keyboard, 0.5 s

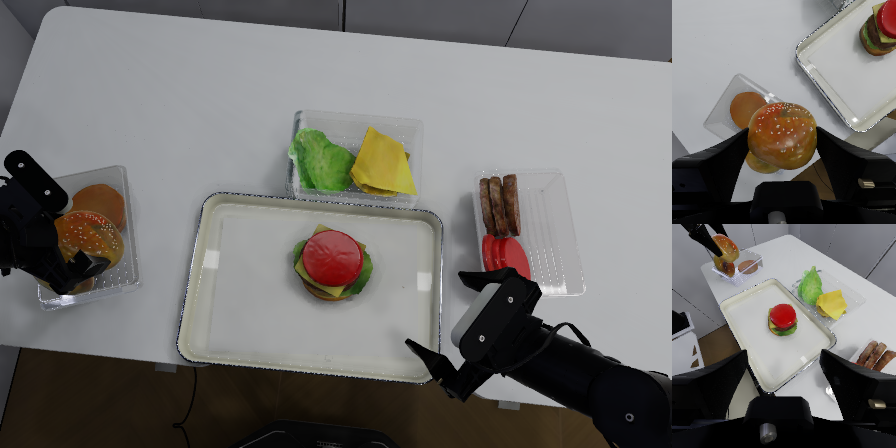R 129 585 94, -55 70 45, 65 2 76, 96. L -324 626 190, 22 94 27, 73 2 -68, 82. Camera 759, 1 95 33, 100 -1 0

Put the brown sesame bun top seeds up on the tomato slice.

L> d70 r8 s3 i12 j2 x3
